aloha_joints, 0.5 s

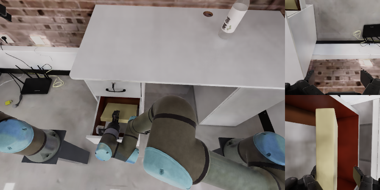R joints 167 -28 95 -172 -143 163, 220 156 -324, 81 -2 -59, 59 -3 81, 68. L joints 72 -127 111 -103 -81 -16, 373 540 228, 48 1 -87, -2 100 1, 88. Camera -112 -15 560, 49 2 -87, 5 -100 0
[1.262, -2.212, 1.945, -1.796, -1.415, -0.272, 1.00, 2.920, -0.481, 1.652, -3.000, -2.487, 2.846, 0.77]

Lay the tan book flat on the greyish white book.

[1.262, -2.212, 1.945, -1.796, -1.415, -0.272, 1.00, 2.885, -0.501, 1.665, -2.949, -2.321, 2.846, 1.00]
